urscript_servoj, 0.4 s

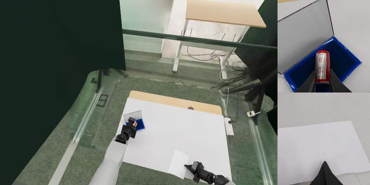R joints 21 -26 16 67 3 21 32, 278 -233 14, 47 66 -59, 82 -57 2, 0. L joints -2 7 -15 -63 -1 8 11, 534 113 60, 70 -32 -64, -41 -91 0, 19. Torso joints -30. Base. Camera 161 59 1021, 57 1 -82, 0 -100 -2
servoj([0.3746, -0.4616, 0.2791, 1.1713, 0.0582, 0.3742, 0.5585]) # right
rq_move(255) # right
servoj([-0.0436, 0.1182, -0.2606, -1.1081, -0.0233, 0.1480, 0.1881]) # left
rq_move(201) # left
set_torso([-0.030])
set_base([0.000, 0.000, 0.0000])

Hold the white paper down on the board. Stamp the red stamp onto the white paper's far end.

servoj([0.3770, -0.4566, 0.2777, 1.1719, 0.0620, 0.3514, 0.5467]) # right
servoj([-0.0651, 0.1205, -0.2606, -1.1725, -0.0233, 0.1862, 0.1881]) # left
rq_move(255) # left
set_base([0.000, 0.000, -0.0006])
